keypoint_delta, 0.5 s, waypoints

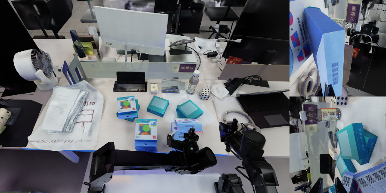R 346 630 334, -9 42 90, 3 91 -42, 14. L 201 637 308, 25 34 91, 0 -94 35, 2. Camera 858, -1 77 63, 100 2 0

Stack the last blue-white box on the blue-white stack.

R500500500500496502500504498 L498537484492520494492511495
